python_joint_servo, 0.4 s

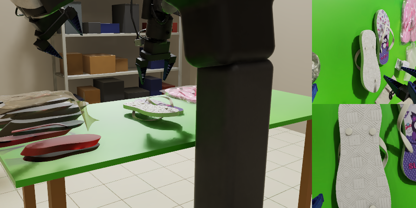R joints -53 -26 55 -111 -37 103 -18, 334 -45 149, 29 -1 -96, 7 -100 3, 103. L joints -25 61 -1 -92 100 80 72, 415 236 282, 27 -67 -69, 0 -72 69, 102. Camera -648 695 347, 77 -59 -23, -61 -79 0
right.servo_j([-0.923, -0.457, 0.954, -1.934, -0.638, 1.798, -0.306])
right.gripper.move(0.103)
left.servo_j([-0.439, 1.060, -0.015, -1.607, 1.737, 1.389, 1.255])
left.gripper.move(0.102)

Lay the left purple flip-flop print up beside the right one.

right.servo_j([-1.021, -0.469, 1.049, -1.911, -0.705, 1.750, -0.210])
left.gripper.move(0.103)
